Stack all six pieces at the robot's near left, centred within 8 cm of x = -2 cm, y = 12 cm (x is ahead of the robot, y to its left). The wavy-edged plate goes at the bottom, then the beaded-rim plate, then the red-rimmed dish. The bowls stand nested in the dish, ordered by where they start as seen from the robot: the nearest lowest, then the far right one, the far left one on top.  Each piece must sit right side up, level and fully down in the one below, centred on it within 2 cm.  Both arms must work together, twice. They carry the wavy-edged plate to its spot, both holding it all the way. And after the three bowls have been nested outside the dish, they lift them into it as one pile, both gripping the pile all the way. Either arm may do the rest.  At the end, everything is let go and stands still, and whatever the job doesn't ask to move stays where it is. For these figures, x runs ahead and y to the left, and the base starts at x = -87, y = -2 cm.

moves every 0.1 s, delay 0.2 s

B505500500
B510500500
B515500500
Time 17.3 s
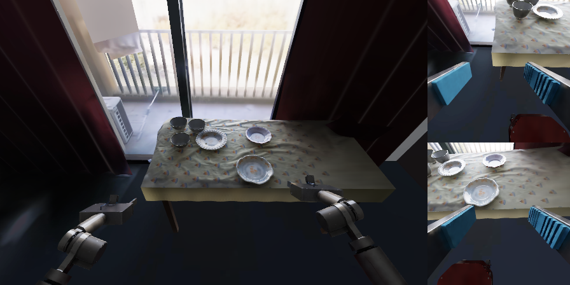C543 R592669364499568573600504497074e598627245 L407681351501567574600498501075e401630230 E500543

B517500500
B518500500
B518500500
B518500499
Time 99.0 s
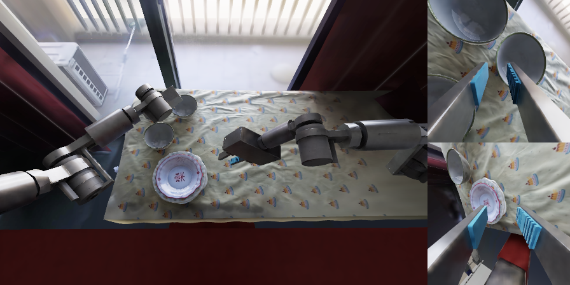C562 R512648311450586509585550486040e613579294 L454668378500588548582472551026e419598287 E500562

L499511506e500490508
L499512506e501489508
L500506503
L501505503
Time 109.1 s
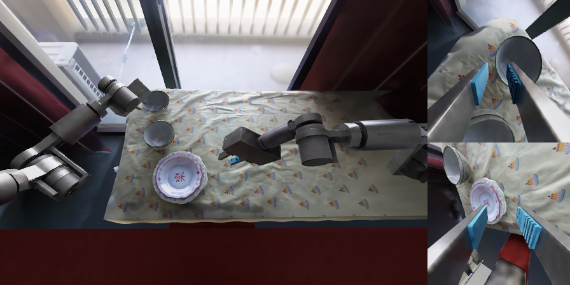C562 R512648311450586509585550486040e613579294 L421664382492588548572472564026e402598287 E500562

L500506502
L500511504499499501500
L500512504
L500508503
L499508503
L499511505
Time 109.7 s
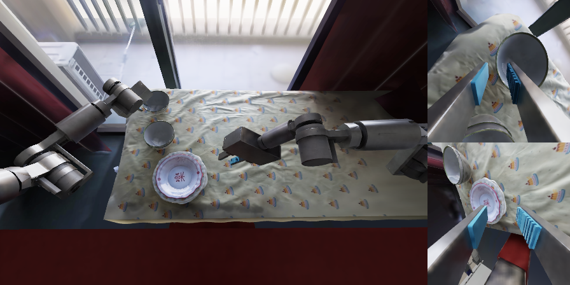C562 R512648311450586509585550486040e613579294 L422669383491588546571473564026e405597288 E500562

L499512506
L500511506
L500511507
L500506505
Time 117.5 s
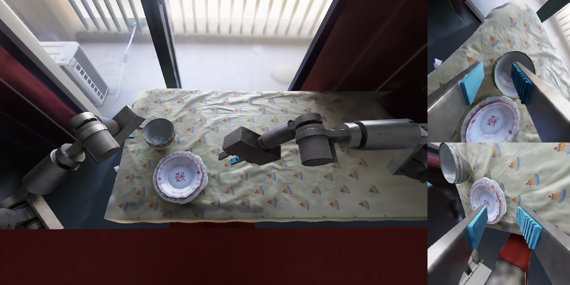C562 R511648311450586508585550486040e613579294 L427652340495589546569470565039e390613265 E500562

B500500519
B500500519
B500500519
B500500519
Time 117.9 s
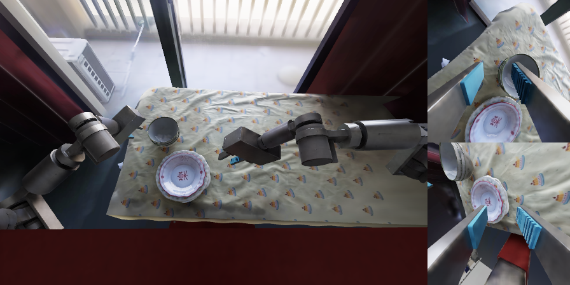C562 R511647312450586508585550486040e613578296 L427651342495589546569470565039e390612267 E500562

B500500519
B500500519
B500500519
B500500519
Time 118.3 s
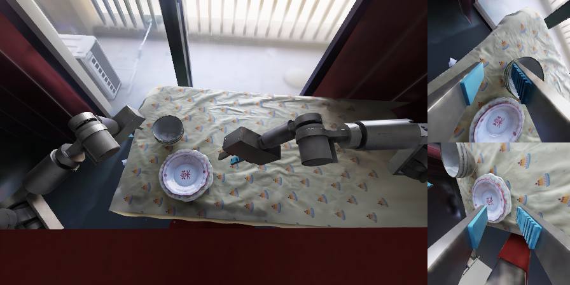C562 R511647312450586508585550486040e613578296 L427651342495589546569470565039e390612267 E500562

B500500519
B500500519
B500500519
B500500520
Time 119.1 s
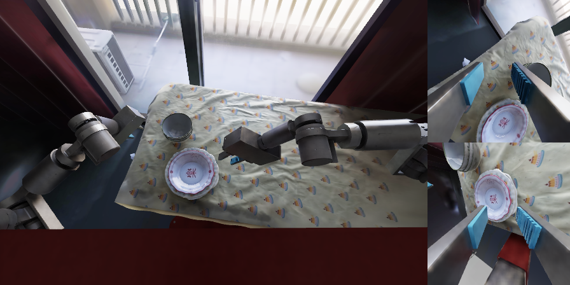C562 R511647312450586508585550486040e613578296 L427651342495589546569470565039e390612267 E500562

B500500519
B500500519
B500500519
B500500519
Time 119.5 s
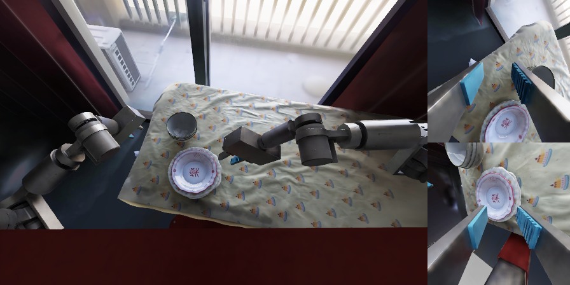C562 R510648309450586508585550487040e611579292 L426652338495589546569470566039e389613263 E500562

B500500520
B500500519
B500500519
B500500519
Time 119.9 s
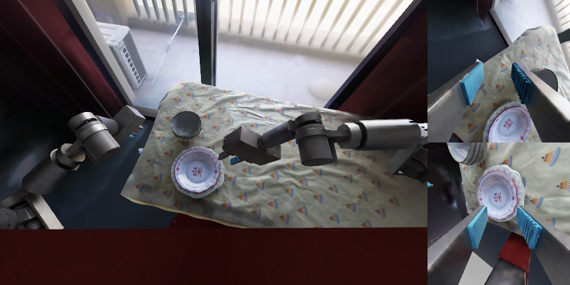C562 R510648309450586508585550487040e611579292 L426652338495589546569470566039e389613263 E500562

B500500519
B500500519
B500500520
B500500520
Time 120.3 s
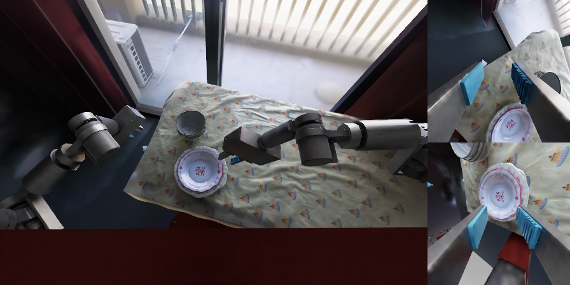C562 R510648309450586508585550487040e611579292 L426652338495589546569470566039e389613263 E500562

B500500519
B500500519
B500500519
B500500519
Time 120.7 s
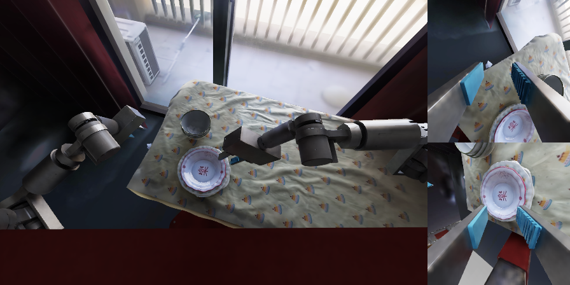C562 R510648309450586508585550487040e611579292 L426652338495589546569470566039e389613263 E500562

B500500519
B500500519
B500500519
B500500520
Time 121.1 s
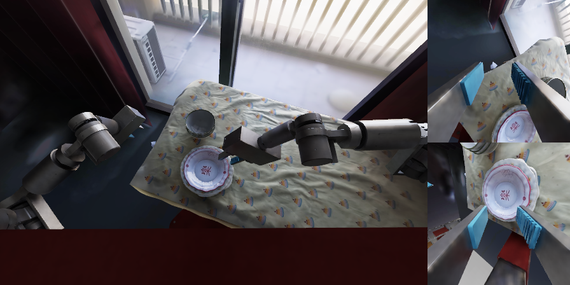C562 R510648309450586508585550487040e612579292 L426652338495589546569470566039e389613263 E500562

B500500514
B500500508
hold
hold
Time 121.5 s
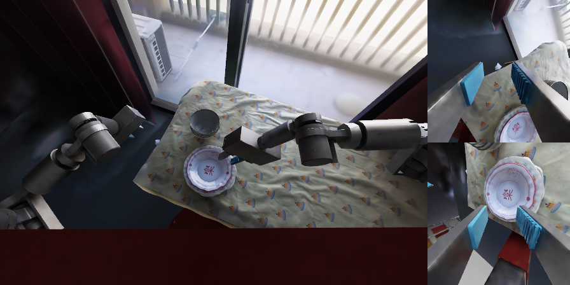C562 R513648310450586508585550487040e615579294 L429652340495589546569470565039e392613265 E500562

hold
hold
L502501501499501500500e502499502
L508505505498505501500e504497506
L516509510496510501500e508495511
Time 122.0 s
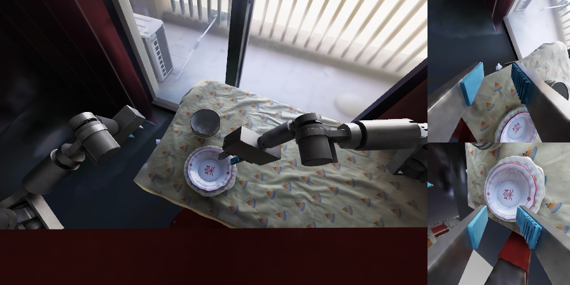C562 R513648310450586508585550486040e615579294 L429652340495589546570470565039e392612265 E500562

L523513513495514501500e511493515
L529515516494516500500e514491518
L533515518493518499500e517488522
L537513519494519497500e518486523
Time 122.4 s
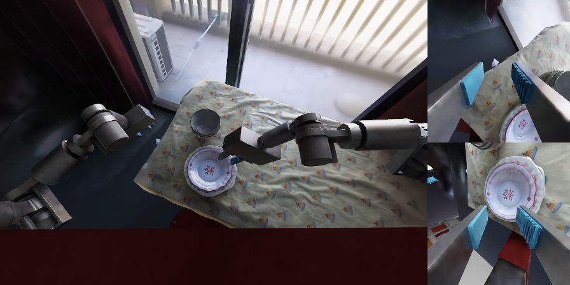C562 R513648310450586508585550486040e615579294 L437658344501592540581476553039e396610270 E500562

L539511518494520495500e518484523
L540508517495519493500e519482523
L540503517496517492500e519481522
L539499516497515492500e519479521
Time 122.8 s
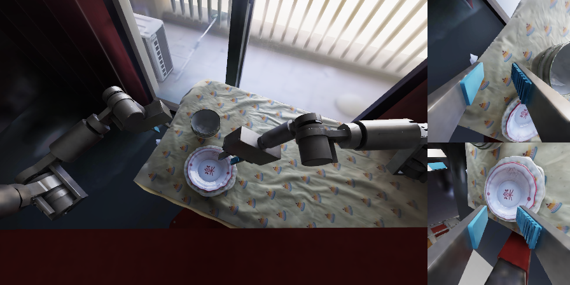C562 R513648310450586508585550486040e615579294 L453664352516595528593476529039e403604280 E500562

L536496514499513492500e517480517
L531494512500510492500e514483514
L524494511501508493500e512485511
L518494509501506495500e509489508
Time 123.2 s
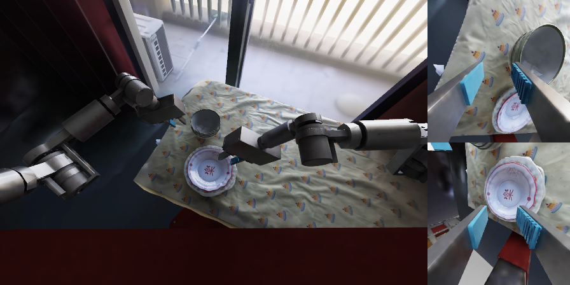C562 R513648310450586508585550486040e615579294 L469664358532593519594466508039e411596288 E500562

L511496505500502497500e506493505
L504498502e501498501
hold
hold
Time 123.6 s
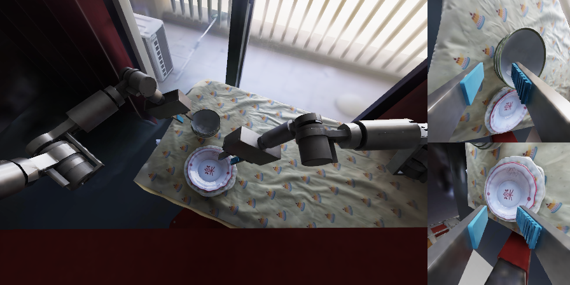C562 R513648310450586508585550486040e615579294 L475663361540590518591460501039e415591291 E500562

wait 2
R500500503e499501500
R497502512502500500500e496502500
R494505524505500500500e491503501
R493506533506500499500e487505502
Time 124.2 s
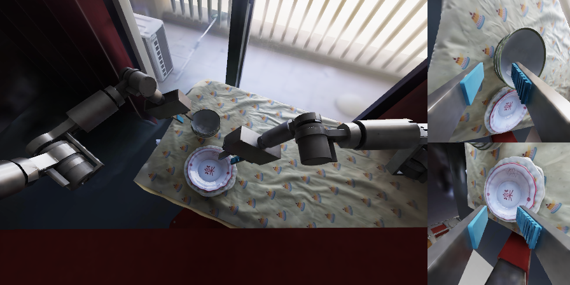C562 R513648311451587509585550486040e614579294 L475663361540590517591459502039e415591291 E500562

R492508539506500499500e483507502
R492509544507500499500e481508501
R494511546508500498500e479508501
R497512546508500497500e478508500
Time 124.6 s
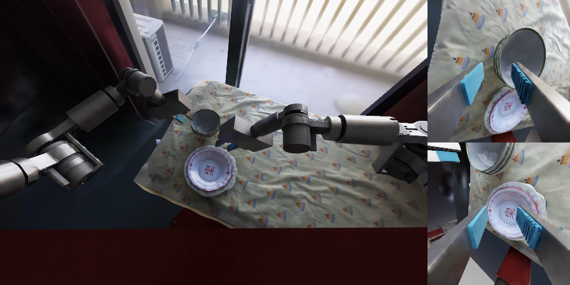C562 R510652327452586517586550491040e608582294 L475663361540590518591459502039e415591291 E500562

R500512544507500497500e478508499
R502513540507501497500e479507498
R504513534506501496500e480507498
R505513527505499496500e481506498
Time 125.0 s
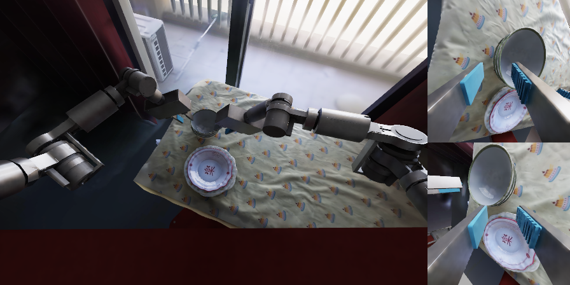C562 R510657347456585527588547497040e599585294 L475663361540590518591459502039e415591291 E500562

R506511521504500497500e485504498
R505508515502500497500e488503498
R503504508e492502499
R500501502e498501499
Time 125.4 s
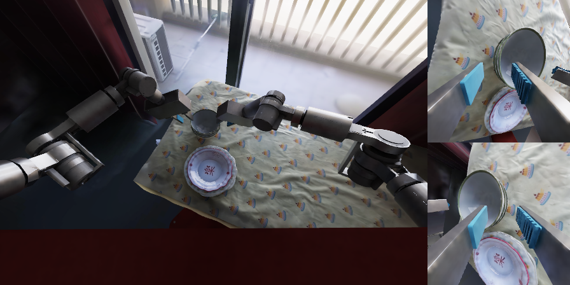C562 R512662359461586534591542500040e592587293 L475663361540590518591459502039e415591291 E500562

hold
hold
hold
hold
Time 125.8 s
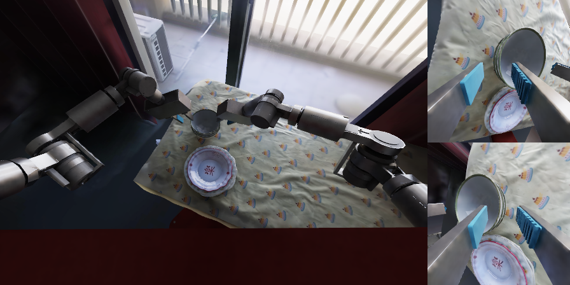C562 R513663360461586534591541501040e590588293 L475663361540590518591459502039e415591291 E500562

R499506502 L502505500
R497511503 L504511501
R496512503 L504513502
R497508501501501500500 L503507501
R497508501e491508494 L503507501
R497511503e485508493 L503511502501501500500
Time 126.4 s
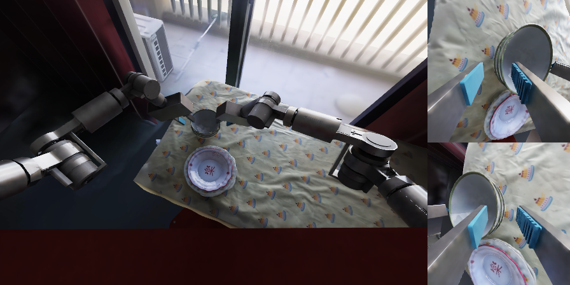C562 R512667361461586534591541501040e586589292 L476667362540590517591459502039e417591292 E500562

R496512503 L504512502
R497510502 L504510501
R496510503 L505509501
R495511504 L505511502e510488506
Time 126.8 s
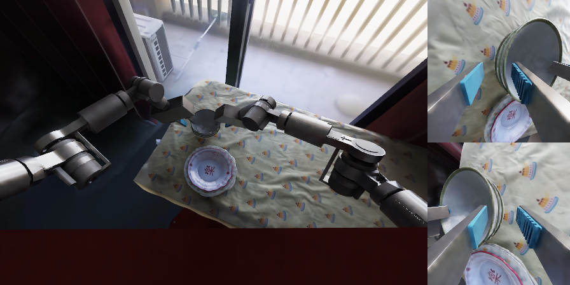C562 R511672363462586535591541500040e581591289 L478671362540590518591460500039e420590292 E500562

R495510503 L504510502e512485507
R495509503 L504509502
R494508503 L505508502
R494505502 L505504502
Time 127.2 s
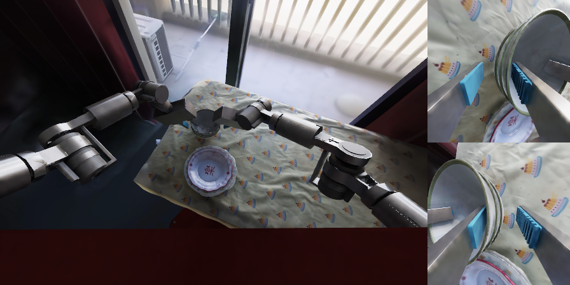C562 R509677364462586534591541500040e574591288 L479676363540590518591460500039e425586294 E500562

R494504501e502509504 L504504502e501508502
R498507503 L503508502e497515502
R501506503 L501507500
R500503501500500500460 L500503500500500500461
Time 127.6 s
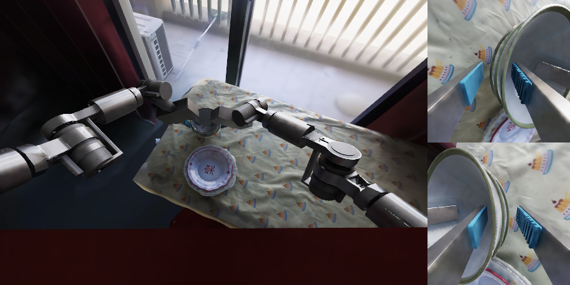C562 R505678366461585534591541501040e566590288 L480677366540590518591459500039e428582297 E500562

R499500500500500500460 L500500500500500500461
R499500499500499500481 L500500500500500500481
R501501500500500500481 L500501500500500500481
R501501500500500499481 L500501500500500500481
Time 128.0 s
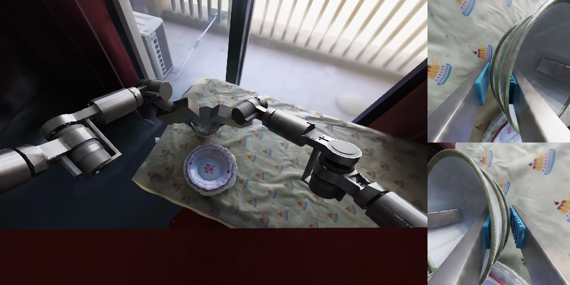C562 R504675368461585535591542499020e565588290 L479675367541590517591459501020e426581299 E500562

R500495500 L500494500
R500489500 L500489500
R502484501 L499485500
R501480500 L499481501
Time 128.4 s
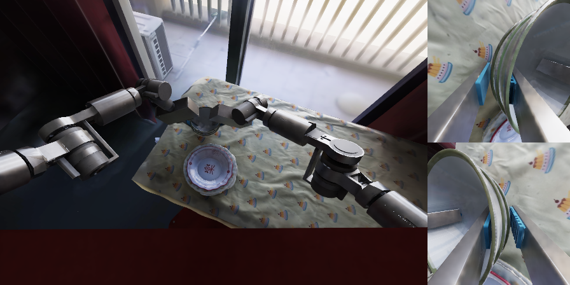C562 R503674368461586534591542499020e567588291 L479674366540590517591459501020e423583299 E500562

R502488501 L499489501
R502498502 L499498501
hold
hold
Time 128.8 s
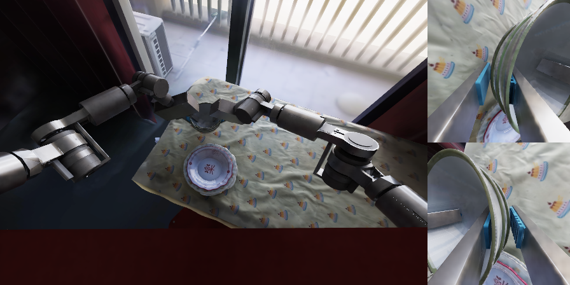C562 R504668368461586534591541499020e573587294 L480668367541590517591459500020e419585299 E500562

hold
R500494499 L499494499
R500487498 L500488498
R502487494 L500488494
R502489490 L501489490
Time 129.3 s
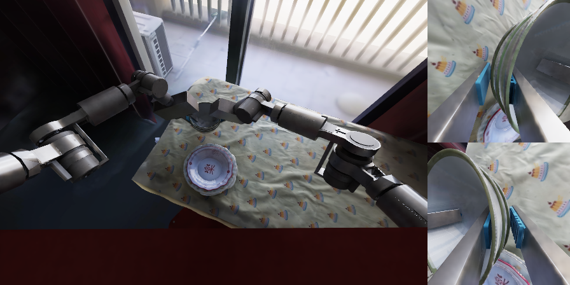C562 R504666368461586534591542499020e575587294 L479666366541590517591459500020e417586298 E500562

R503487482 L501487481
R504483475e526513495 L501484474
R505479467e526516491 L502480466
R504477461 L503476461
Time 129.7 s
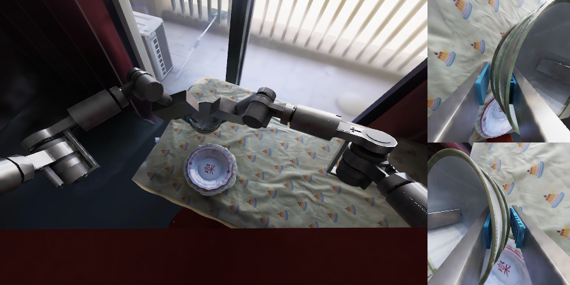C562 R504660361462586535591541499020e584587295 L480659360541590517591459500020e410590296 E500562

R504486473 L501487472
R503495484 L501496484e502514489
R502498487e503513491 L501499486e505515488
R502498487e501514489 L501498487
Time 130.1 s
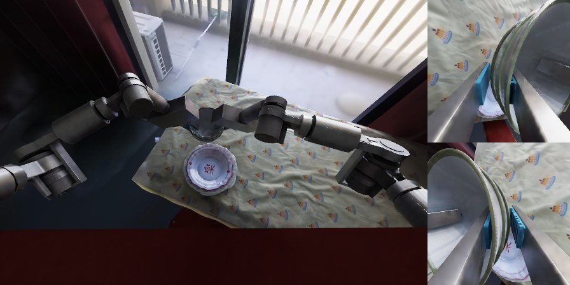C562 R506652348461585535591541499020e592592292 L482652347541590517591458500020e403595292 E500562

R501499488 L500499489
R502501489 L500501489
R502503487 L501502487e504512489
R502504486 L501503486e506514488
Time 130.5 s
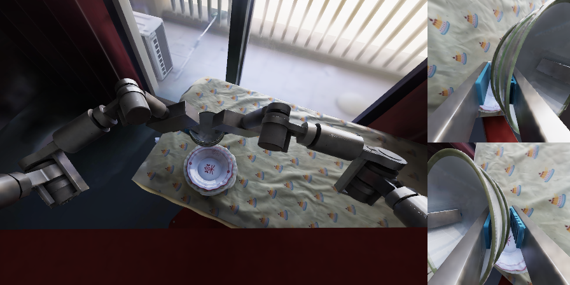C562 R506651343461585535591541499020e593596289 L482651341541590517591458500020e404600289 E500562

R502503489 L500503489
R502504490 L500504490
R502505489 L501506489
R502506488e502510490 L501507487e505512487
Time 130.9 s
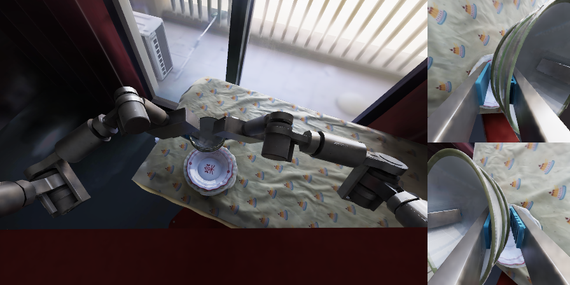C562 R507652337461585535591542499020e595599287 L483651336541590517591458500020e404604285 E500562

R502505490e502509491 L500505489e506512487
R502505489 L500505489
R502506489 L500506489
R502506489 L500506489
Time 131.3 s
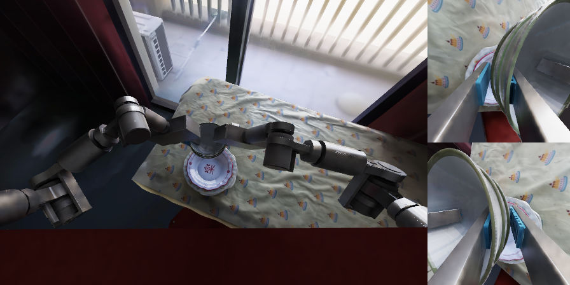C562 R507654332461585535591542500020e596602284 L483653331541590517591458500020e405608280 E500562

R502505490 L500505490e506510488
R501504494 L500503495e508509489
R501504495 L500504495
R502504493 L500504493
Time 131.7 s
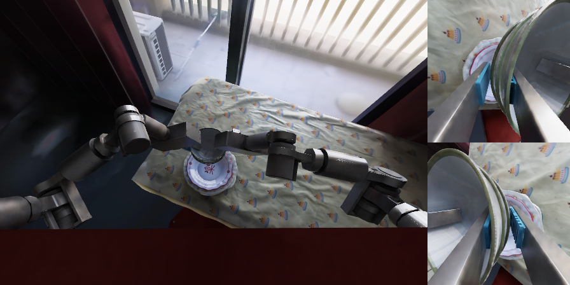C562 R508655328461585535591542500020e597604281 L483655327541590517591458500020e406611276 E500562

R502504493 L500504492
R501503494 L500504493
R501503494 L500504494e507507490
R502503494 L499503495e508508489
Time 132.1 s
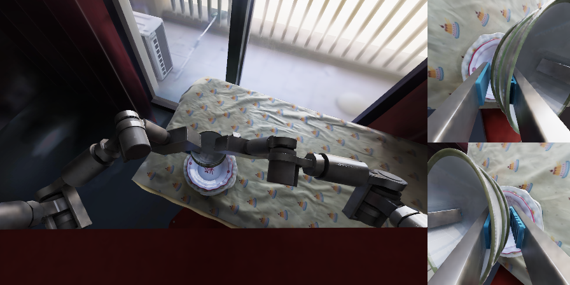C562 R508657325461585535591542500020e598605279 L484656324541589517591458500020e407613273 E500562

R501503495 L500503495
R501503498 L500502497
R501502498 L499502498
R501502497 L500502497
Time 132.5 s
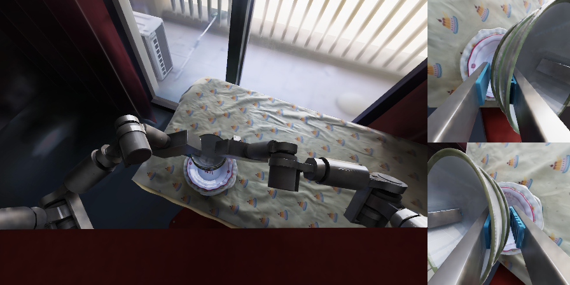C562 R508657323461585535591542500020e598606278 L484657322541589517591458500020e409615270 E500562

R501502497 L500502496e506505492
R501502497 L499503497e507505492
R501503497 L499503497
R502503496 L500502497
